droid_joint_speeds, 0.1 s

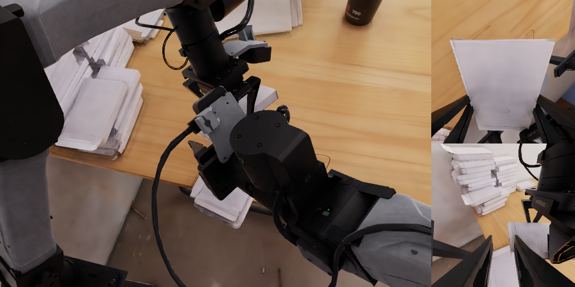R joints 60 95 49 20 4 3, 243 98 151, 50 75 -43, 83 -56 -2, 36. L joints -26 123 108 -81 24 10, 326 76 114, -26 -34 -91, -51 -75 42, 86. Camera 40 -10 558, 43 19 -88, 23 -97 -10

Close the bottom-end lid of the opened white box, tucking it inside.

[0.00, 0.00, 0.00, 0.00, 0.00, 0.00, 0.64, 0.00, 0.00, 0.00, 0.00, 0.00, 0.00, 0.15]
